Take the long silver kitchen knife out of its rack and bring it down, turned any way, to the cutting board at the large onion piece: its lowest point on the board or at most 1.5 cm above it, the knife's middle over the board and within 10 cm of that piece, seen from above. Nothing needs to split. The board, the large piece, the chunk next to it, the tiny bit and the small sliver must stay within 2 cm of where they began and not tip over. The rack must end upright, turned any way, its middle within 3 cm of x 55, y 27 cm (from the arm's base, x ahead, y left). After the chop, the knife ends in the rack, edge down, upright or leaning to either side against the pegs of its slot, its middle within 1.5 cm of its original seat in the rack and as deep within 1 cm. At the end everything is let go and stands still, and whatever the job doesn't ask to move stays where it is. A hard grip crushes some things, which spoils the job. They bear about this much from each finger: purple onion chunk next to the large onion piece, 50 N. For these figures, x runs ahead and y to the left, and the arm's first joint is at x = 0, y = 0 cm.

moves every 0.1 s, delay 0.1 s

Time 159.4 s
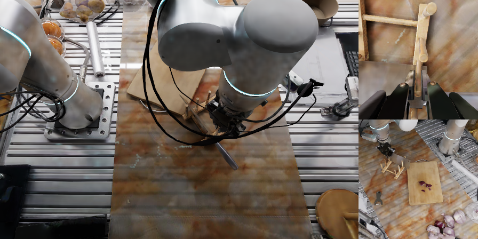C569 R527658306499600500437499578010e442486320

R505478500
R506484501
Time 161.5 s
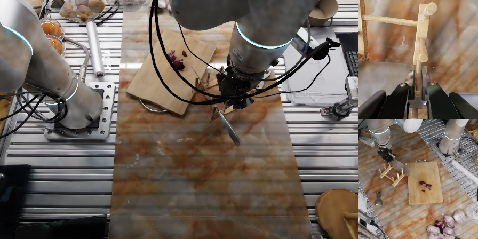C569 R534648325500600500450500586010e438484324

R514500560500508500490
R513500561500507500490
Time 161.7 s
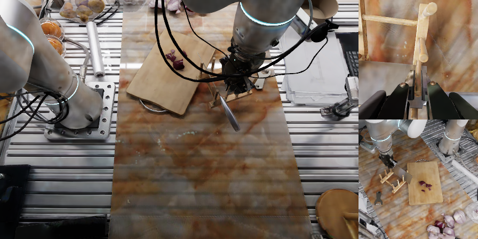C569 R536648337499600500457500590010e440484326

R514500561500507500490
R514500561500508500490
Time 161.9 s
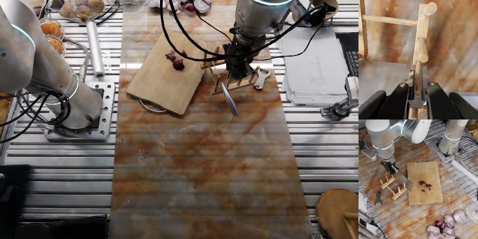C569 R539648349499600500463500593010e443485329

R515500561500508500490
R516499561500507499490
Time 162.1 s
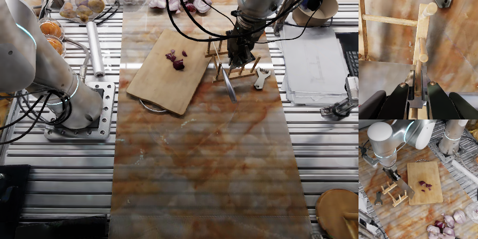C569 R541649360499600500470500595010e446487333

R515500553500506499490
R512500546500505500490
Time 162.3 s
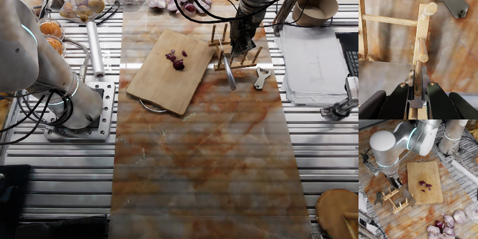C569 R544648372499600500476500597010e450488336

R508508529500504500490
R507515518
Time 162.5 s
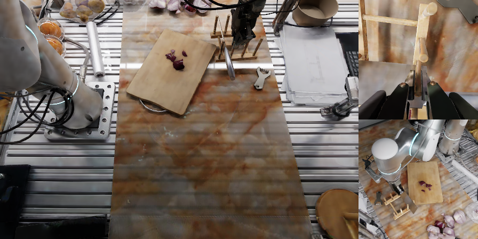C569 R546649380499600500480500598010e453490339

R503520505
R500521498
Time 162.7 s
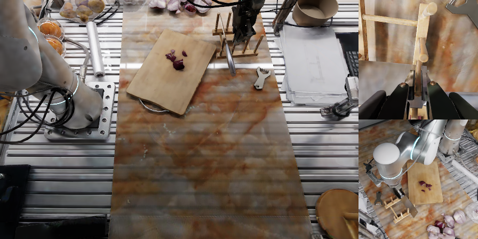C569 R547652384500600501480499598010e455491341

R500516496
R499513496
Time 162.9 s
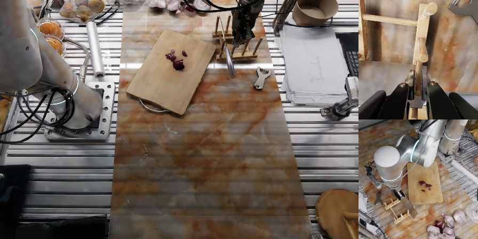C569 R547655384500600501480499598010e457493342

R499510497
R499508497
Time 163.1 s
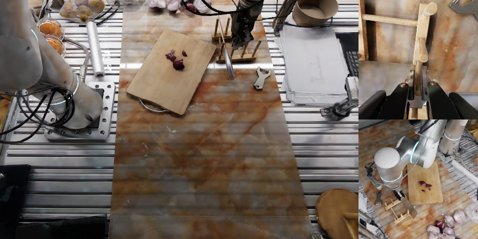C569 R547657384500600501480499598010e458493343

R499505497
R500503497
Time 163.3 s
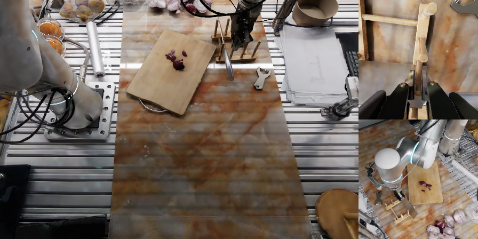C569 R547658384500600501480499598010e459494343

R500503497
R499503497
R499502497
R499502497
R499502497
R499502497
R499502498499501500519
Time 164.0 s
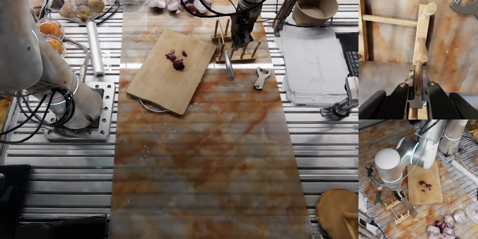C569 R547658384500600501480499598010e459494343

R499502498499501500519
R499502498500500501519
